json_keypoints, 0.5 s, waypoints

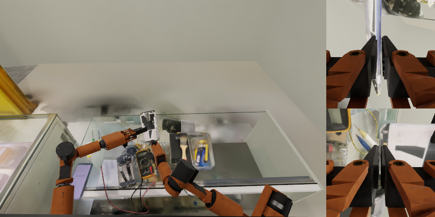R 481 52 155, 81 25 -53, 50 16 85, 2. L 522 99 214, 55 -82 -19, 68 56 -47, 5. Base. Camera 59 1 830, 70 0 -71, 1 -100 0
{"right": {"points": [383.8, 22.4, 217.8, 475.9, 50.6, 145.3, 486.9, 54.2, 164.0]}, "left": {"points": [456.5, 197.1, 236.6, 530.6, 106.3, 207.8, 513.5, 92.1, 219.8]}, "base": [0.0, 0.0, 0.000]}

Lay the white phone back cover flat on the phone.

{"right": {"points": [385.9, 21.5, 167.2, 493.0, 54.0, 119.1, 502.1, 57.3, 159.7]}, "left": {"points": [449.8, 193.7, 221.4, 527.8, 102.9, 208.9, 512.2, 91.1, 213.3]}, "base": [-0.1, 0.0, 0.000]}
